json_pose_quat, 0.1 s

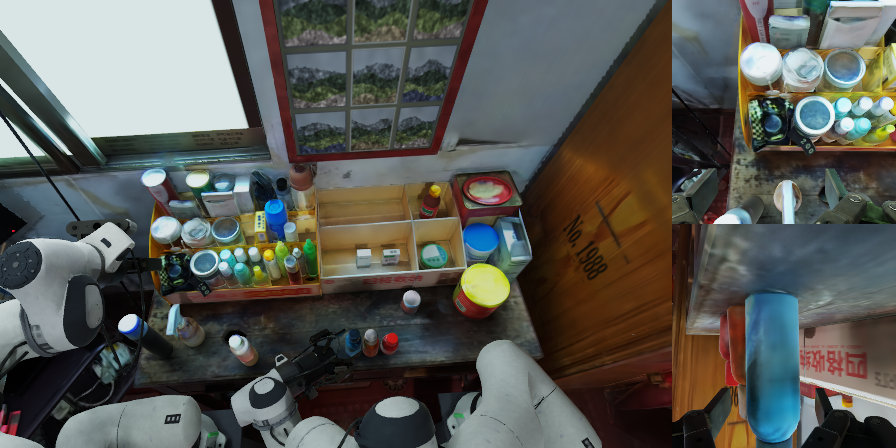R 217 -55 88, 49 -84 -20, 86 51 0, 73. L 344 442 387, 45 -1 -89, 1 -100 1, 88. Camera -93 -8 1179, 55 -2 -83, -7 -100 -2
{"right": {"position": [0.217, -0.055, 0.088], "rotation": [0.547, 0.386, 0.673, -0.313], "gripper": 0.073}, "left": {"position": [0.344, 0.442, 0.387], "rotation": [0.005, 0.973, 0.004, 0.231], "gripper": 0.088}}

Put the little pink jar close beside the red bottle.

{"right": {"position": [0.202, -0.031, 0.096], "rotation": [0.543, 0.387, 0.677, -0.313]}}
